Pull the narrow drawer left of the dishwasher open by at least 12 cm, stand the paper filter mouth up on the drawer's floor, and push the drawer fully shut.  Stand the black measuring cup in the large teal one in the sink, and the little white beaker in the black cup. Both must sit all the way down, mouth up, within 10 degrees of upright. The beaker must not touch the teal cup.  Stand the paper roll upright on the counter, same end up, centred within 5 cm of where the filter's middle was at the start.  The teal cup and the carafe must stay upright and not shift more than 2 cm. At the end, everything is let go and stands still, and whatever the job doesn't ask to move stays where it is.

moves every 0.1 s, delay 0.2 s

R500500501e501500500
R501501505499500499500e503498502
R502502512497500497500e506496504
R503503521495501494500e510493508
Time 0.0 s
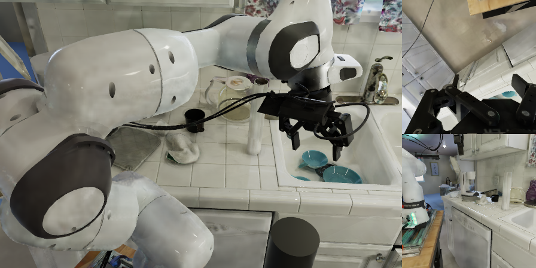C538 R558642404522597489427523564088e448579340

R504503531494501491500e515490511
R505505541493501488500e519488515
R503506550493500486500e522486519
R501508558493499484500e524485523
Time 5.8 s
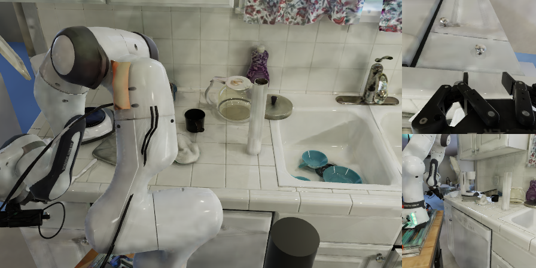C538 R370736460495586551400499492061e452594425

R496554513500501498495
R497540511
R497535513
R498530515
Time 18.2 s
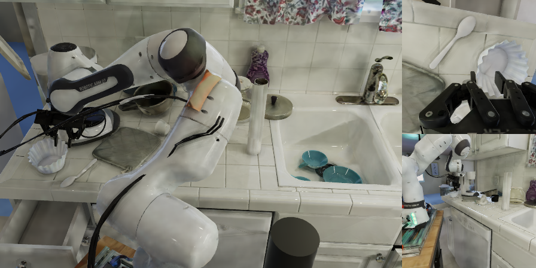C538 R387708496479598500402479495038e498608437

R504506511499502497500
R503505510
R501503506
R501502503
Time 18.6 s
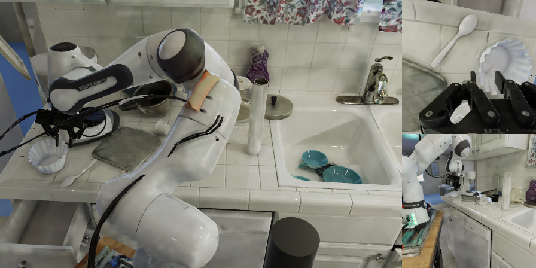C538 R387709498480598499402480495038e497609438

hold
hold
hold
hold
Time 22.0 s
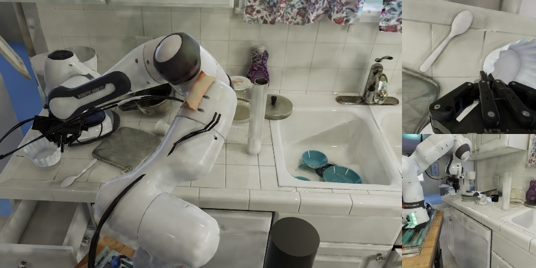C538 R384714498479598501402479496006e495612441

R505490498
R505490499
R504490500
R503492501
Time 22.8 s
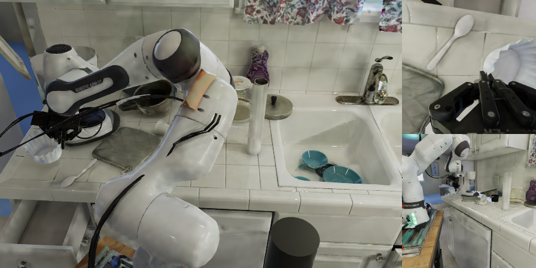C538 R385710497482598500402482497006e495609439

hold
hold
hold
hold
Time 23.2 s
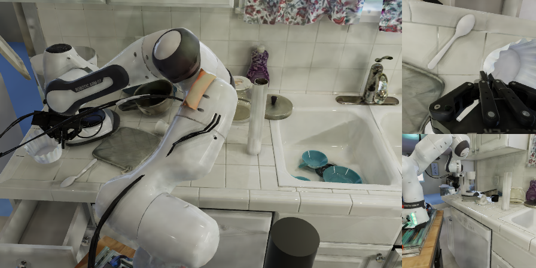C538 R386710497482598500402482496006e495609439

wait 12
R499500502
R500500502
R498499487
R496499472
R494499457
R495498460
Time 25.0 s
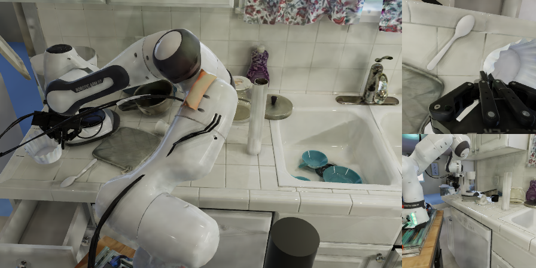C538 R385711496481598499402481496006e495609439

R498497457
R501496457503502500495
R501495452503502499495
R503495462504502499495
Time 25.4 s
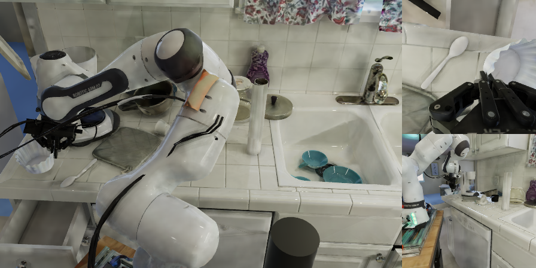C538 R382711485480598496402480495006e496608438

R503496461505503498495
R503496459505503498495
R502496454505503498495
R503496463505503498495
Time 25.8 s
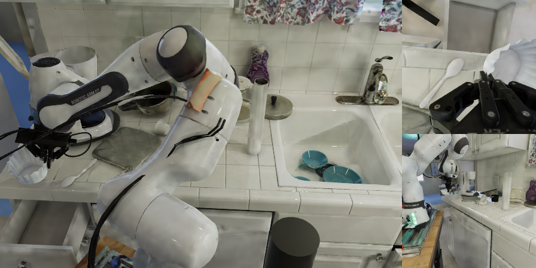C538 R380711473479598494402479495006e497605436

R503502463505503498495
R503508463506502498495
R501513458505502498495
R501510467505502498495
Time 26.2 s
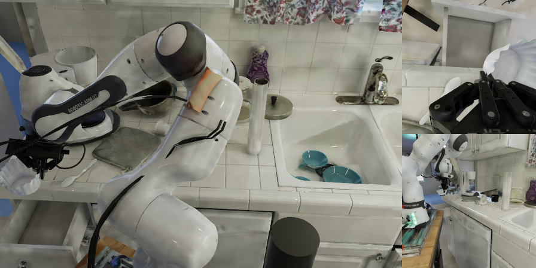C538 R379711461480598494402480495006e497602433

R501520477505502497495
R501530486506502497495
R500541489506502496495
R499533492505502497495
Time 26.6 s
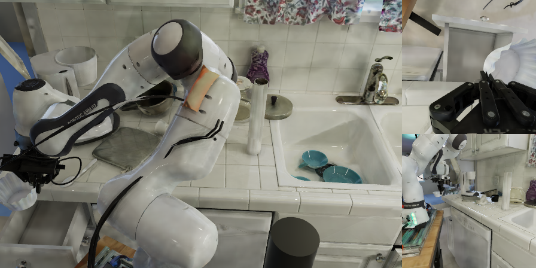C538 R379715451482598494402482495005e495600433

R498534495504502497495
R497535500504502498495
R497541503505502497495
R495533502504502499495
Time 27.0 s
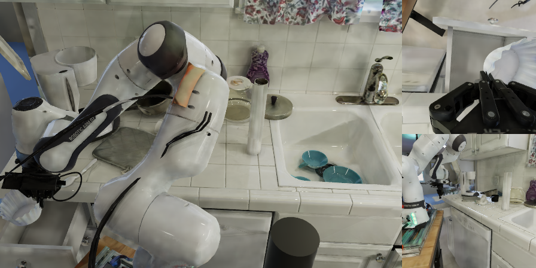C538 R380727448487599495401486495005e488602436

R492535500503502499495
R491538499502502499495
R491545499
R490536497501502500495
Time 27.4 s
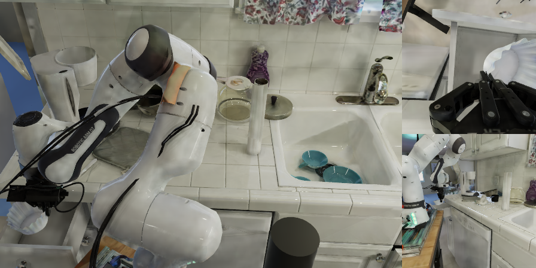C538 R381738449491600498401491495005e482605439

R489539496e478525514
R489541496501502501495
R490535496
R490536495
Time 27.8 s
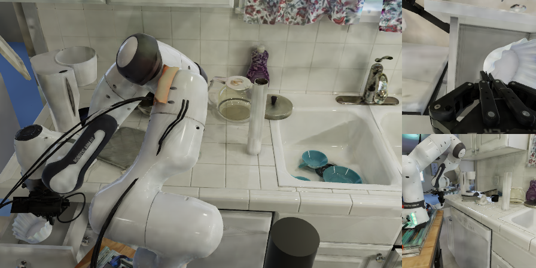C538 R381748450494600498400494495005e477611443

R489536495
R490534495
R490533494
R490523494
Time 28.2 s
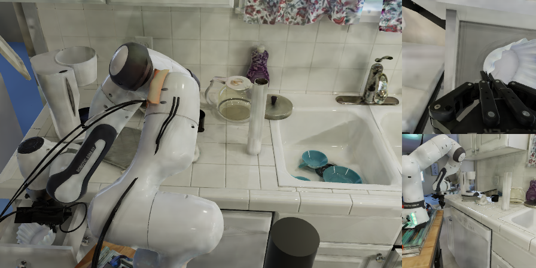C538 R381759450495600499400495495005e472618446

R490513493
R491507494500501502516
R492506493500501502516
R493506493500501501515
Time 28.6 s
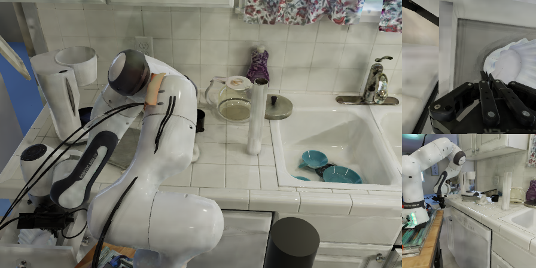C538 R381765451494600499400494495006e471622448

R493505492500501501506
R494503493
R495501496
R498499499
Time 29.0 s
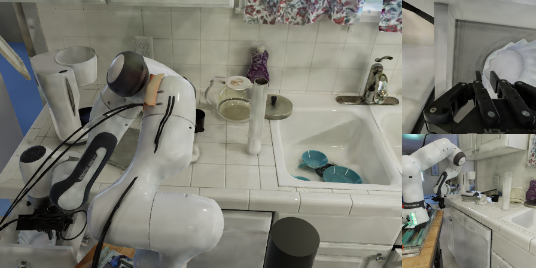C538 R380766450494600499400494496022e470623448

hold
R501499501
hold
hold
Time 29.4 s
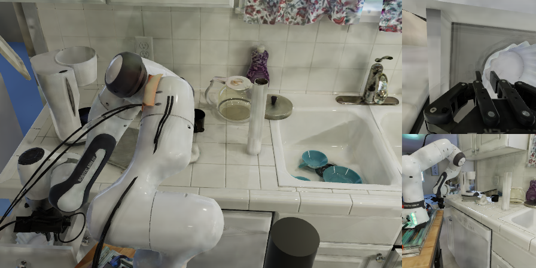C538 R378767449494600499400494496021e469624448

R505485501
R508471501
R511457500
R514447497501499499500
R509439490503496496495
R503435484505494493495
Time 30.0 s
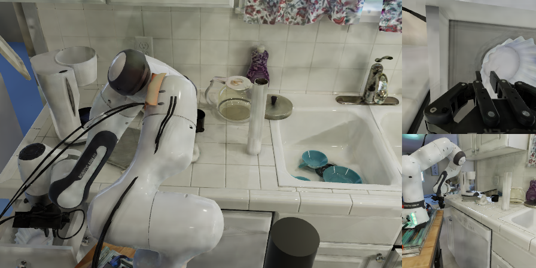C538 R378763450492600500400492498021e471622448

R497433479508492490493
R493432478509491489500
R500450483508492490500
R509470491505494491500
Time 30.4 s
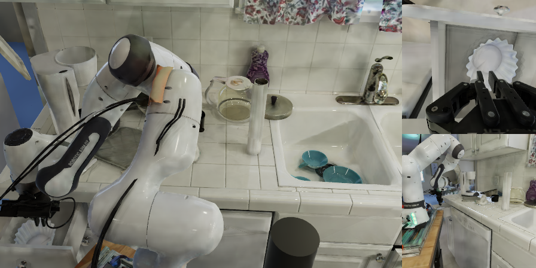C538 R373745447491600503400491495014e472610442

R516487496503496493500
R517495499501497494500
R516497498500498495500
R515497499500498495500
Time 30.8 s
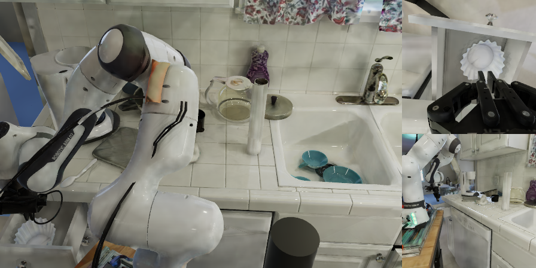C538 R370735444495599509401496491012e469602437

R512496499500498496500
R508495500500498497500
R504495500
R501496499
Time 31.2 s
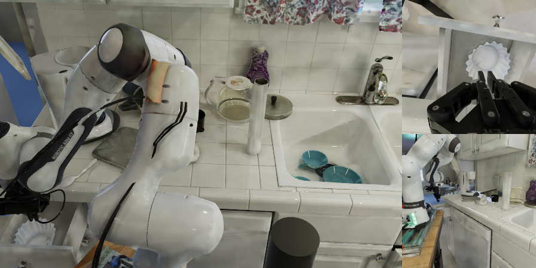C538 R373736444498600508401499490012e470601436

R499498499
hold
R498501500
R498501500
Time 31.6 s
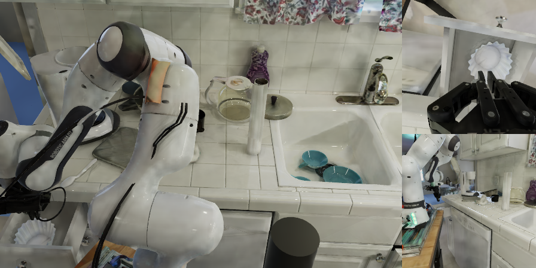C538 R374734444500600509401501488012e470599435

R498501500
R498501500
R498501500
R498501500
R498501500
R498501500
R498501500
R498501500
R498501500
R498501500
R498501500
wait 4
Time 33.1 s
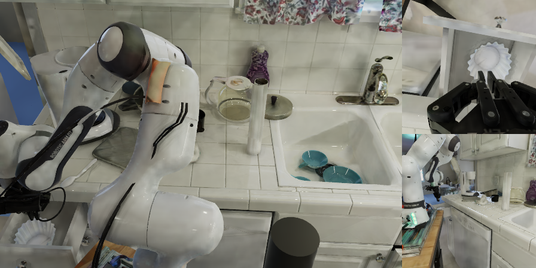C538 R374734444499600508401500489012e470600435

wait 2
R497502486504500500500
R493504472507500501500
R490506459510500501500
R493505465509501501500
R494504465510501501500
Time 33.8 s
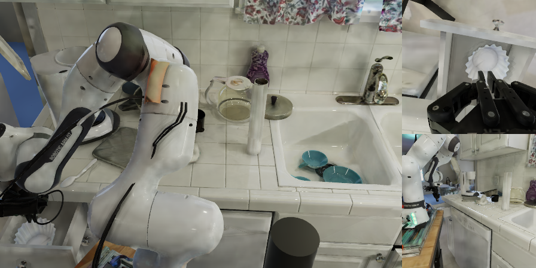C538 R372735440499600510401500488012e468600435

R496504468512502501500
R496504465514502502500
R499502474512501501500
R498504473513501501500
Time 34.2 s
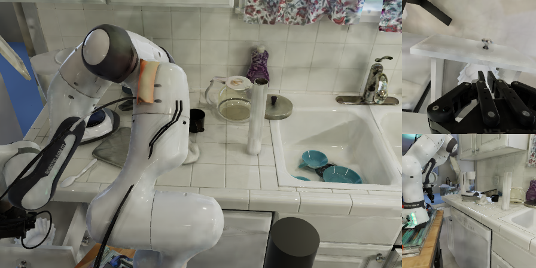C538 R368737429498599514401500488012e462600434

R497505472514501502500
R496508467515501503500
R496518467513501503500
R496528471512501503500
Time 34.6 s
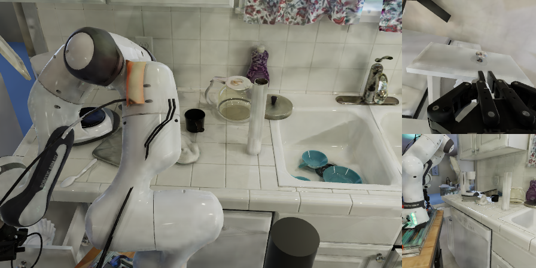C538 R365739418498597524401501488012e452599431

R496535476510501503500
R496544484506501502500
R495550490503501502500
R495554496
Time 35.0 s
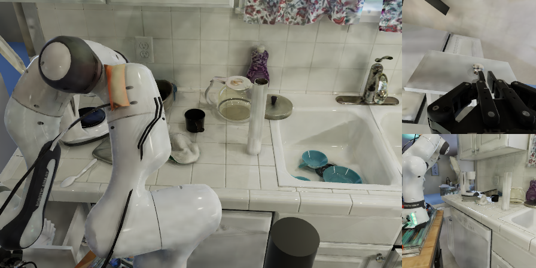C538 R365745408497593535401502488012e441602427

R496554500
R496553502
R496540509
R496528515
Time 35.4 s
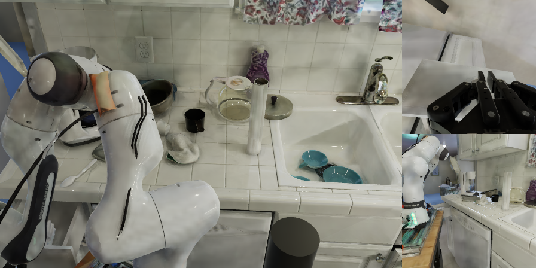C538 R364758408498593537401502488012e433611430

R496514522500501503500
R497504527500500503500
R499499534
R501498540498498502500
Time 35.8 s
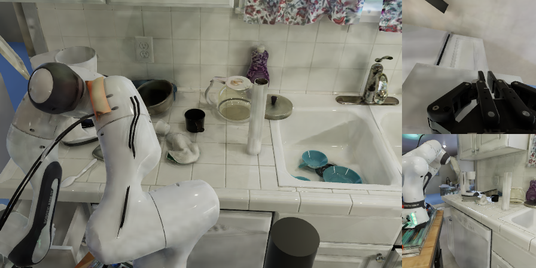C538 R364766413499592538401503490012e432618433

R501498540499498502500
R501497548500498502500
R500496552501497502500
R500495552501497502500
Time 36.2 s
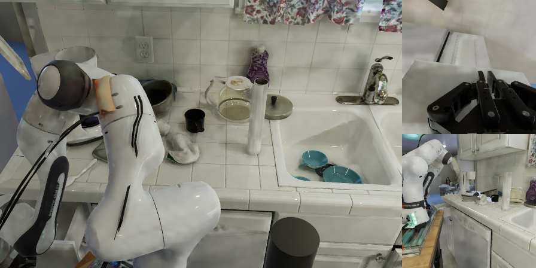C538 R365766422499593536400502492012e436618436

R500494555501497503500
R500493557501497503500
R500493555502496503500
R500492556502496502500
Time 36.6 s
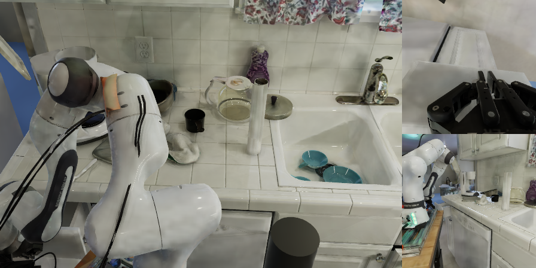C538 R366766435499593536400502492012e441618438

R500492556502496502500
R500492543502497502500
R499492542502498502500
R499493541502498502500
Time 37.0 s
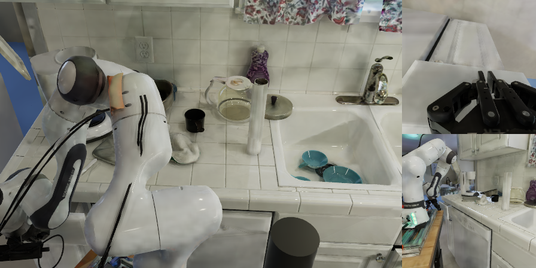C538 R367766448498593536400502491012e446619441

R499494539501497502500
R498495538501497502500
R498496536
R497497534
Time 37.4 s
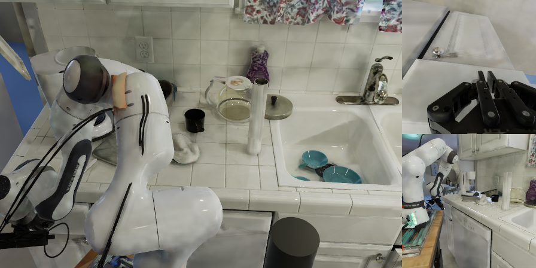C538 R368765459498593537400501491012e448619442

R497498524
R496498522
R496498522
R496498522
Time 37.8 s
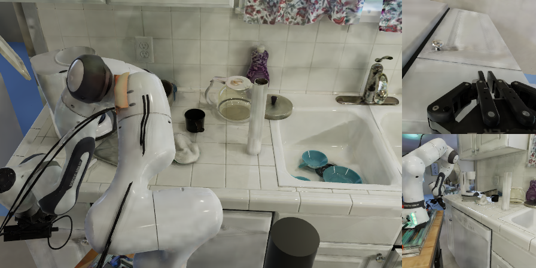C538 R368765463497593536401501490012e450619442

R496494507
R495490493
R495487480
R500467475501498501508
R506449473500498501508
R519431485500498500519
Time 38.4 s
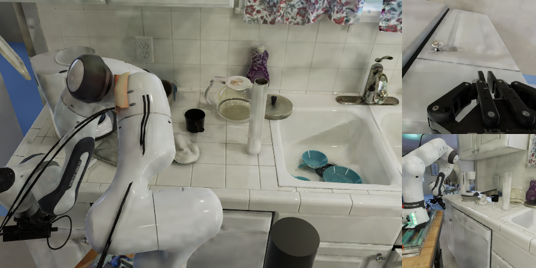C538 R367764461496593535401500489013e451618442

R530420497500497499513
R538415506500496498525
R534438503500496498516
R534440502499495498514
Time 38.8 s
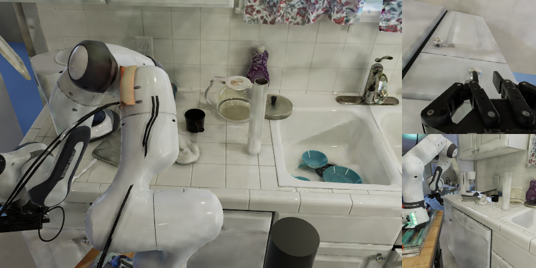C538 R366750458495594534401499489032e454609438

R533439500498495499520
R532430501498494499513e527439435
R534423506499494499525e525437422
R537421508501494499516
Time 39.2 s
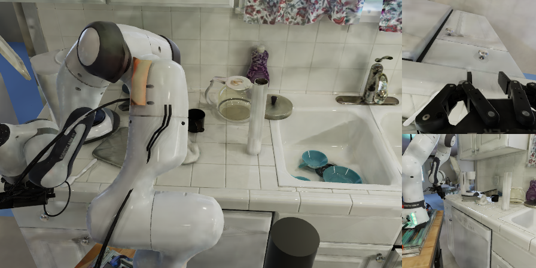C538 R373729462495595531401499486054e464592427

R532444504503496498514
R527470501504497497507
R521492497504498497500
R513500495503499498500
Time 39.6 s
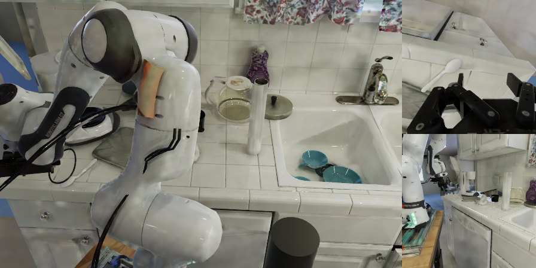C538 R378708465492596528402497482075e472579412

R509500497
R507499498
R505498499
R504498500
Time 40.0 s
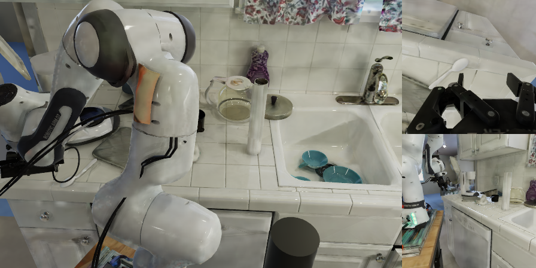C538 R381707464494596529402500481075e471576406

R502498500
hold
hold
hold
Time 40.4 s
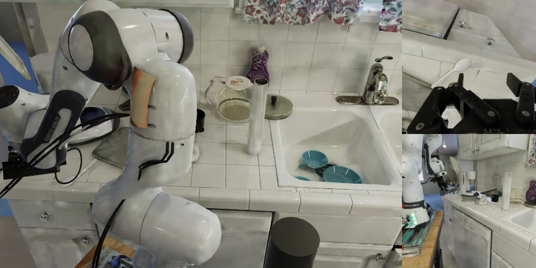C538 R383707464494595531402500481075e470575403

R498501500
R498501500
R498501500
R498501500
R498501500
R498501500
R498501500
R498501500
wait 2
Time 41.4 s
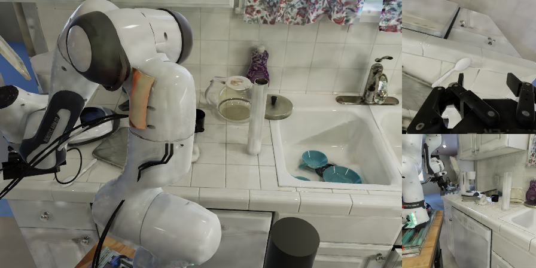C538 R383707464495595531402501481075e469575403

R499500502
R499499502
R500499502
hold
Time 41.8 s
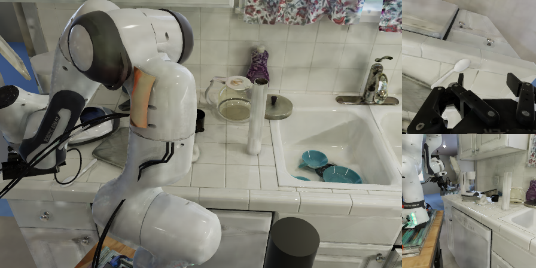C538 R382707463494595530402500481075e470575403

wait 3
R503500502e501500500
R507501506e501500500
R513501512500500498500e501499499
R521501519499500496500e501499498
R528501526499501495500e500498496
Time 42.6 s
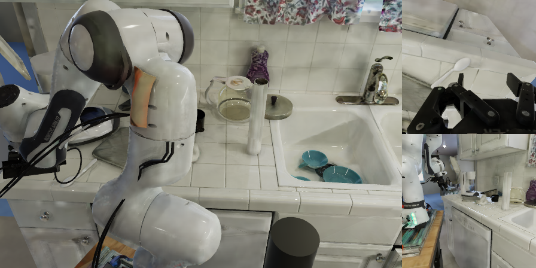C538 R382707464494595530402500481075e470575404

R536499531498502494500e500497494
R544498536498502492500e499496491
R552495539499503491500e498495487
R560492542499503491500e497494484
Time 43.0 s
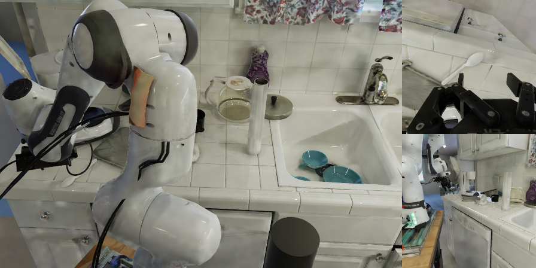C538 R391708472498596528402503483075e471575404

R566489542498503491500e497493482
R573485542498503491500e497492480
R579482542497504492500e498492479
R584479539497504493500e498492478
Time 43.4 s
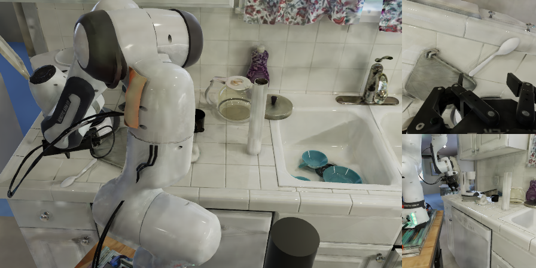C538 R408707485505597525401509486075e472575403

R587475536496504494500e498492478
R590472532496503495500e499492477
R591468527496503497500e499492476
R592465523497503499500e500492475
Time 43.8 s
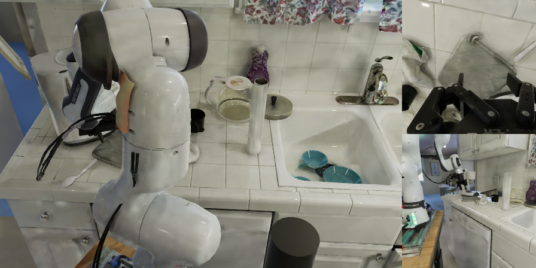C538 R433703498511597522401513491075e473573400

R592462517498502500500e500492474
R591459512498502502500e500492474
R589457507499501503500e500493473
R586455503501500505500e500493473
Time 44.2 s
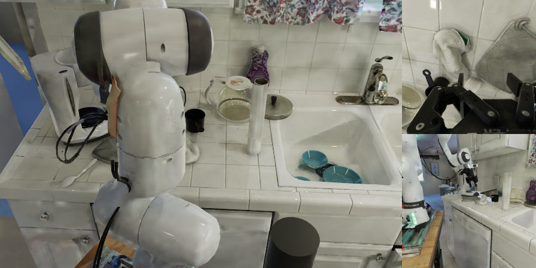C538 R458695507512597520401513494075e475572395

R583453499503499506500e501494473
R578453494504499507500e501494472
R572452490505498507500e501495472
R567452488507497507500e501496473
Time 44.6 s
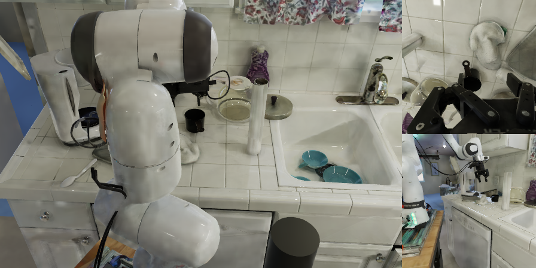C538 R491680511508597523400509496075e476570388

R563452486509497507500e501496473
R559454484510497507500e501497474
R555455482511496506500e501498475
R550457481511496506500e501498476
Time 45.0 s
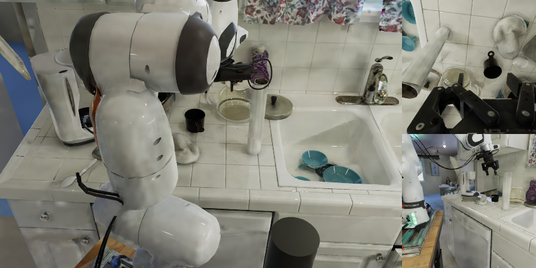C538 R515665509502595532400504496075e477569381

R545460481511496505500e501499478
R540463482511496504500e501499479
R535466483511496503500e501500481
R529470484511496503500e501500483
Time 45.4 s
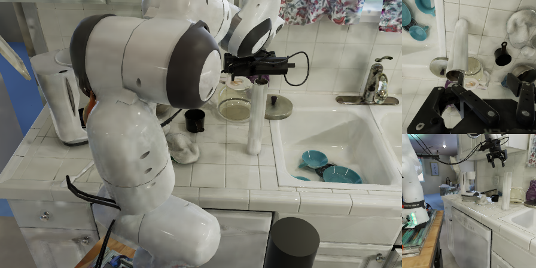C538 R534651504499590543400501495075e477568374

R523475485510496502500e500500485
R517480487508496502500e500500487
R511485490506497502500e500500490
R505491493504497502500e500500494
